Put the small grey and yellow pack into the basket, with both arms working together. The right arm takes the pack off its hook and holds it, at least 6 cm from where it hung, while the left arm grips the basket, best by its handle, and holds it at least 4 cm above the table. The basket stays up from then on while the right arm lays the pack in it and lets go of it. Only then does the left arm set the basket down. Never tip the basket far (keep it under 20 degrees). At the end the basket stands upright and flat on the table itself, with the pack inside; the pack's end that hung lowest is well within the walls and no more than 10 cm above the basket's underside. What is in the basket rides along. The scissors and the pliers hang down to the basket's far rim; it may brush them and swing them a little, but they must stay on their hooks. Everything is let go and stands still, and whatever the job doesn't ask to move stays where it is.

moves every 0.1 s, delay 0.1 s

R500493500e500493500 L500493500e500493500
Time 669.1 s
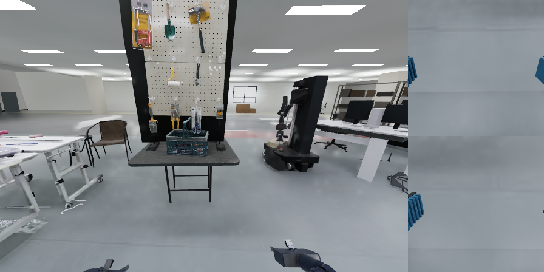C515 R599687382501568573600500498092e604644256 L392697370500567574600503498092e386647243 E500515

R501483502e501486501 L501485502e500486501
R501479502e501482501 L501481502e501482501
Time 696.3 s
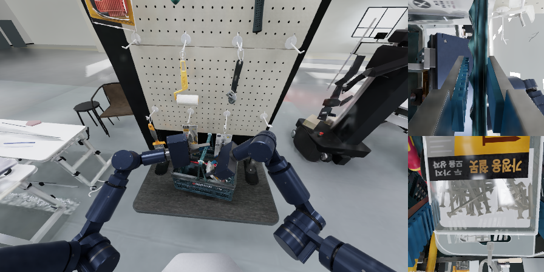C540 R501638352442579518471500404061e576616291 L503603359597498525500400496012e406631279 E500540

R495517501499500496490e502497503
R496516501499500497490e503497503
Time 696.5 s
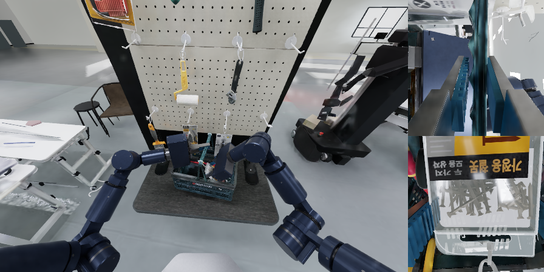C540 R500642352444581517471501404061e576616291 L503603359597498525500400496012e406631279 E500540

R499509501
hold
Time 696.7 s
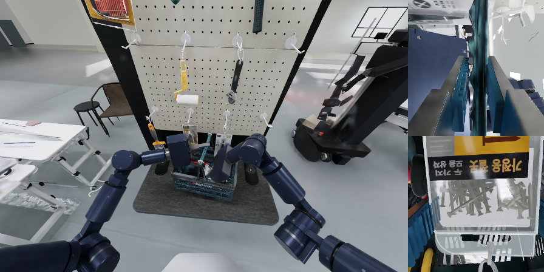C540 R500644353446582516471500404061e576615291 L503603359597498525500400496012e406631279 E500540

hold
hold
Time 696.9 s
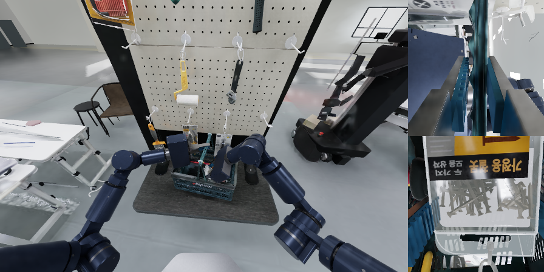C540 R500644353446582516471500404061e576615291 L503603359597498525500400496012e406631279 E500540

R500500500500500500514
R500500500500500500513
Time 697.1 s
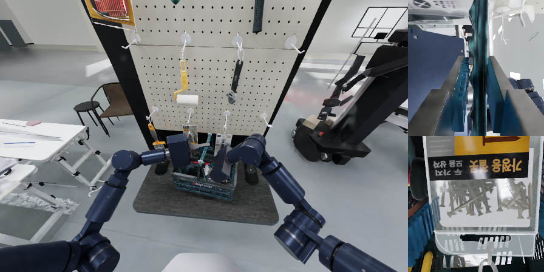C540 R500644353446582516471500404065e576615291 L503603359597498525500400496012e406631279 E500540

R500500500500500500508
hold
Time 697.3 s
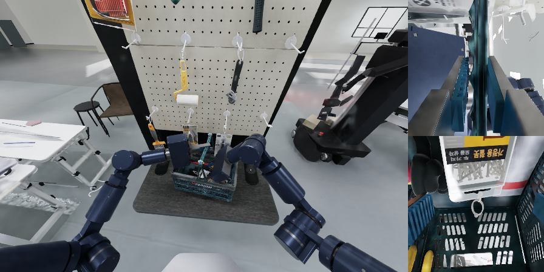C540 R499644353445582517471500404074e576615291 L503603359597499525500400496012e406631279 E500540

hold
hold
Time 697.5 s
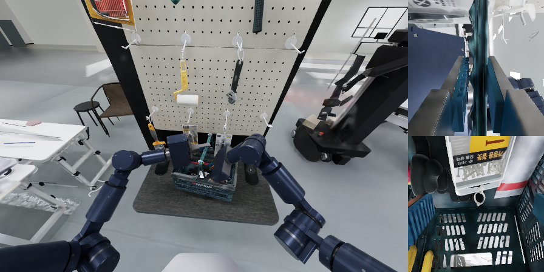C540 R499644353445582517471500404074e576615291 L503603359597499525500400496012e406631279 E500540

R502488499501500502500
R505476498501500505500
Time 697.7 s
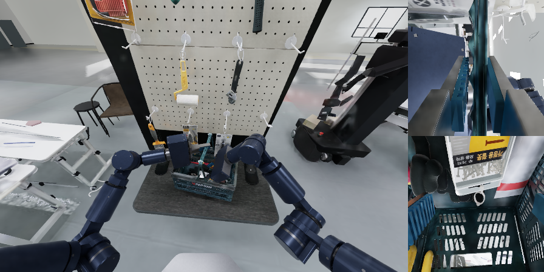C540 R500642353445581517471501404074e576615291 L503603359597499525499400496012e406631279 E500540

R512470497502501508500
R518467497503502509500
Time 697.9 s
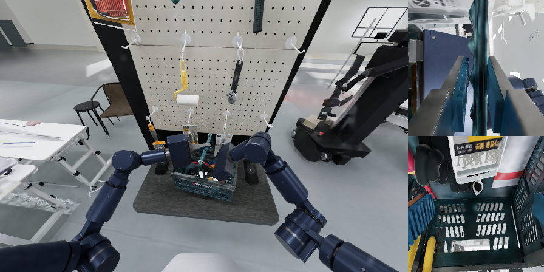C540 R502635352440578519471501404074e578616291 L503603359597499525500400495012e406631279 E500540

R522461496505504512500
R525455495506506516500
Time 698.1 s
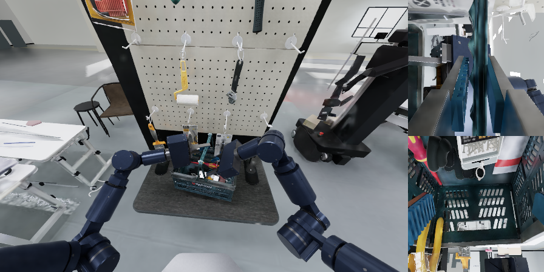C540 R506627351434571523468501405074e582619289 L503603359597499525500400495012e406631279 E500540

R519451496505508515500
R511447498505510514500
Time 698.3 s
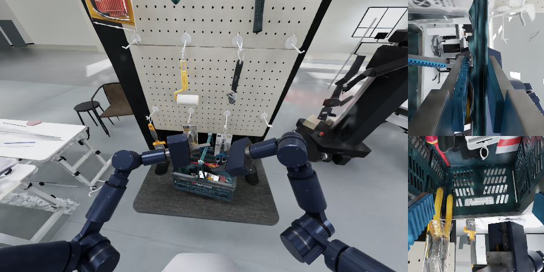C540 R511616351428562530462500407074e584621287 L503603359597499525500400495012e406631279 E500540

R519455493505507510500
R531467487503505506500
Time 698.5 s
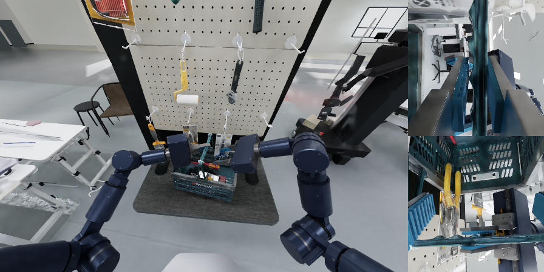C540 R514606349425555537457501410074e585622287 L503603359597499525500400495012e406631279 E500540

R529482488501503503500
R524492490
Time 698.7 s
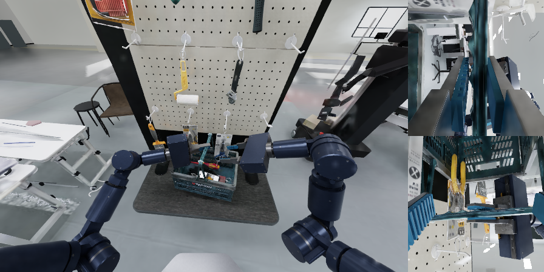C540 R521602346424552539454500411074e587623286 L503603359597499525500400495012e406631279 E500540

R512497495
R503499499
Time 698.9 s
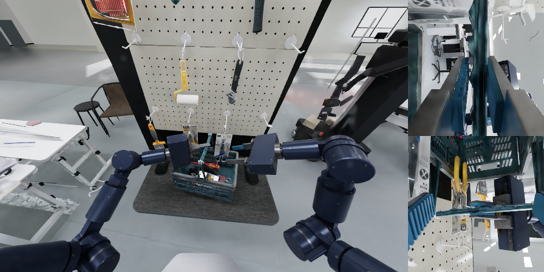C540 R524601345424552539454500411074e588623286 L503603359597499525500400495012e406631279 E500540

hold
hold
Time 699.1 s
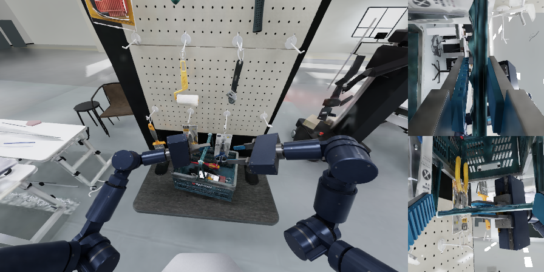C540 R524601345424552539454500411074e588623286 L503603359597499525500400495012e406631279 E500540

L500512500
L500524500
L500528500
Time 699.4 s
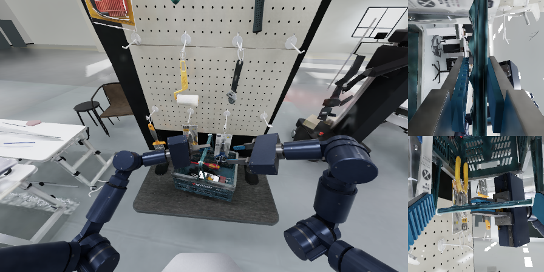C540 R524601345424552539454500411074e588623286 L503608359597498525500400495012e406631278 E500540

L500529500
L500521500
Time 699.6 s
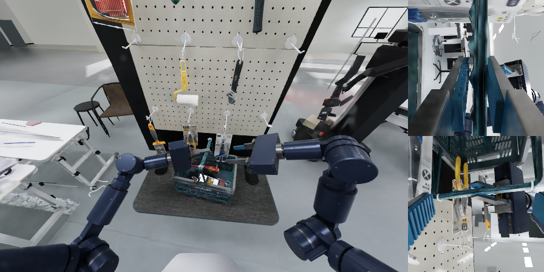C540 R524601345424552539454500411074e588623286 L503614359597498525500400495012e406632276 E500540

L500514500
L500510500
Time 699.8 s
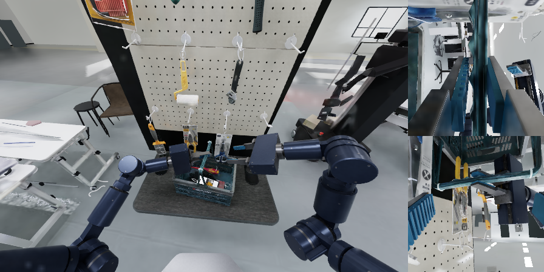C540 R524601345424552539454500411074e588623286 L503617359597498525500400495012e406633276 E500540

L500509500
L500504500
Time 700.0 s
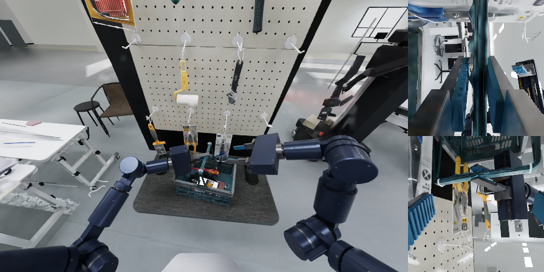C540 R524601345424552539454500411074e588623286 L503619359597498525500400495012e406633275 E500540

hold
hold
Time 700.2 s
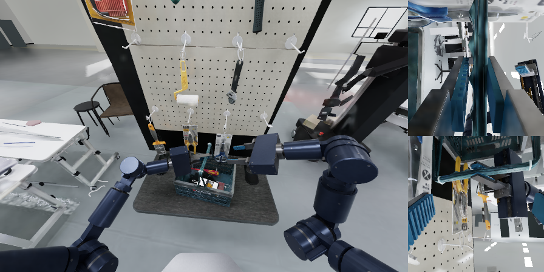C540 R524601345424552539454500411074e588623286 L503619359597499525500400495012e406633275 E500540

hold
L500500500500500500538
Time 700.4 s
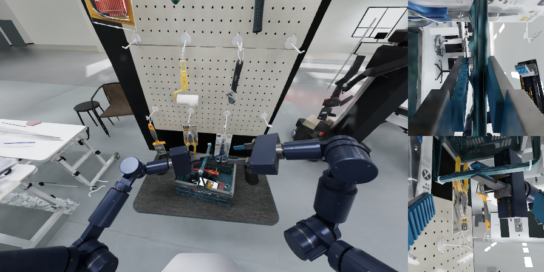C540 R524601345424552539454500411074e588623286 L503619359597499525500400495012e406633275 E500540

L500500500500500500538
L500500500500500500525
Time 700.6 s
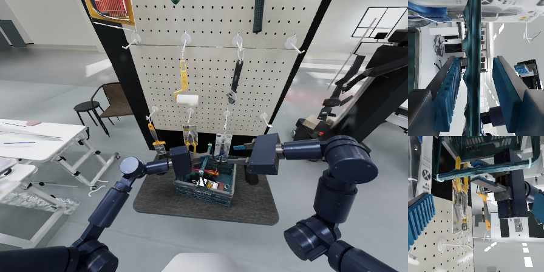C540 R524601345424552539454500411074e588623286 L503619359597498525499400496046e406633275 E500540

hold
hold
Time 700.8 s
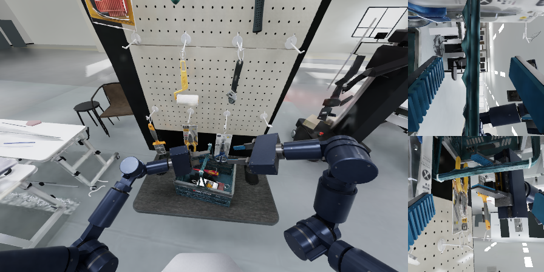C540 R524601345424552539454500411074e588623286 L503619359597498525499400496050e406633275 E500540

hold
hold
L490500497500500500540
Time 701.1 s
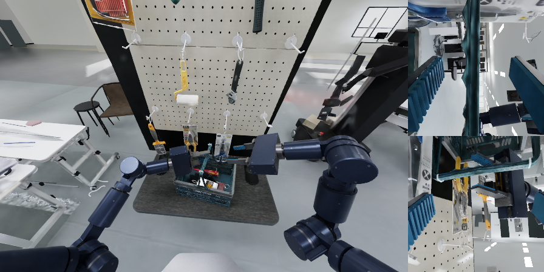C540 R524601345424552539454500411074e588623286 L503619359597498525499400496050e405633275 E500540

L480500494500500500540
L471498492500500500524
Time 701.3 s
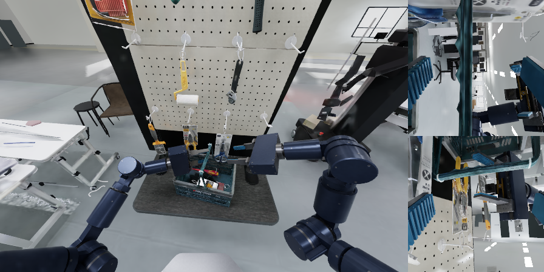C540 R524601345424552539454500411074e588623286 L499618358597498525499400495089e403634274 E500540

L465496490
L464491490
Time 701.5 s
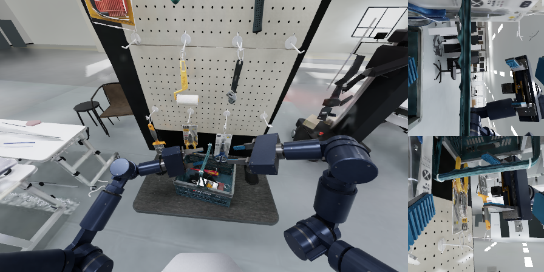C540 R524601345424552539454500411074e588623286 L492617356597497525499400495091e399635272 E500540

L465485490
L473487493
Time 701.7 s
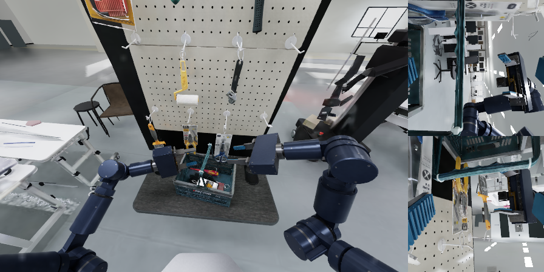C540 R524601345424552539454500411074e588623287 L484613354597497525499400495091e394636270 E500540

L481491495
L490495497
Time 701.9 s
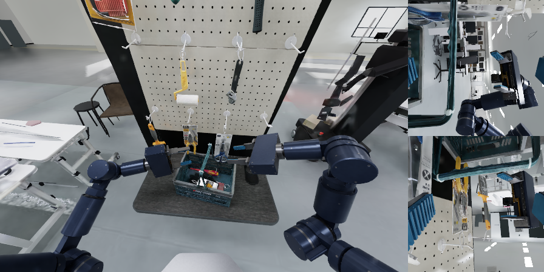C540 R524601345424552539454500411074e588623287 L480611353597498525499400495091e392636270 E500540

L498499499
hold
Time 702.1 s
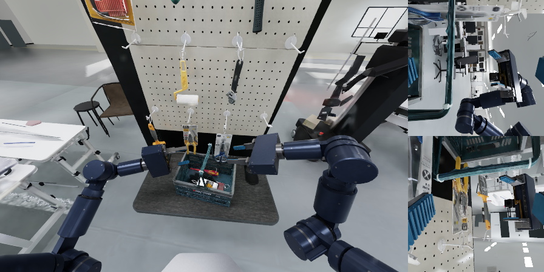C540 R524601345424552539454500411074e588623287 L479611353597497525499400495091e391636270 E500540

hold
hold
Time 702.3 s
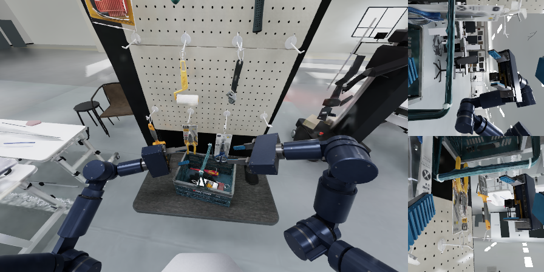C540 R524601345424552539454500411074e588623287 L479611353597497525499400495091e391636270 E500540

hold
hold
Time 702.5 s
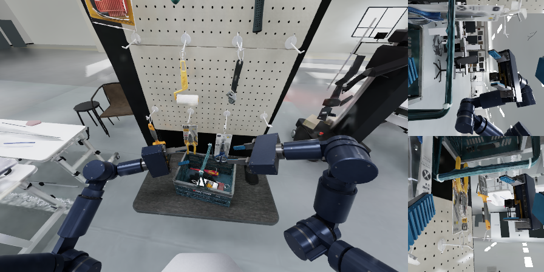C540 R524601345424552539454500411074e588623287 L479611353597498525499400495091e391636270 E500540

hold
hold
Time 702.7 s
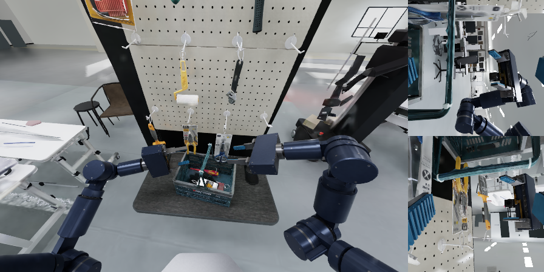C540 R524601345424552539454500411074e588623286 L479611353597498525499400495091e391636269 E500540

hold
hold
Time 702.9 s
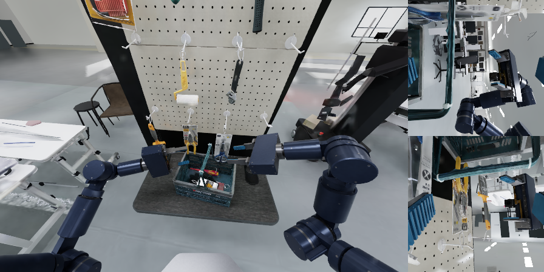C540 R524601345424552539454500411074e588623286 L479611353597498525499400495091e391636269 E500540

hold
hold
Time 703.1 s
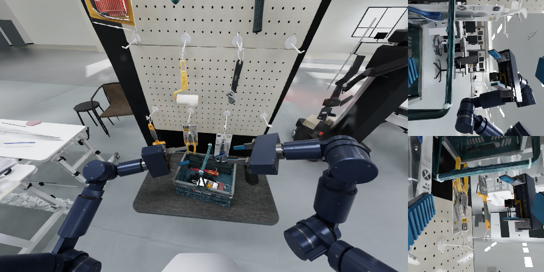C540 R524601345424552539454500411074e588623286 L479611353597498525499400495091e391636269 E500540

hold
hold
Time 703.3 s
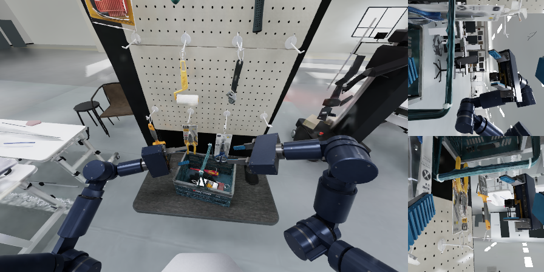C540 R524601345424552539454500411074e588623286 L479611353597498525499400495091e391636269 E500540

done
